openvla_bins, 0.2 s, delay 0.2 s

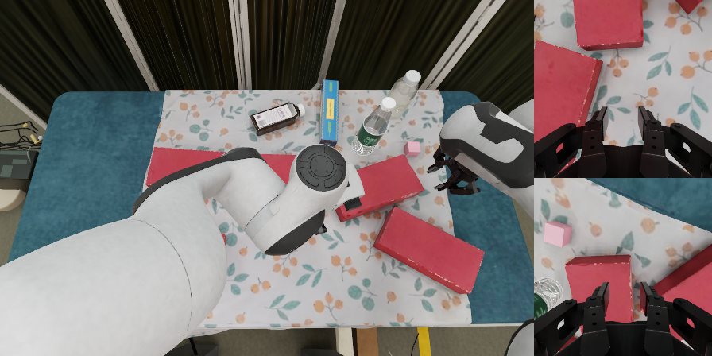R 417 -1 780, -15 33 93, 28 92 -28, 35. L 97 73 742, 7 27 96, 29 92 -28, 35. Camera 852, 1 -38 -93

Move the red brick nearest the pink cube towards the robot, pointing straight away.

132 125 134 129 126 127 88 137 127 133 129 127 126 88
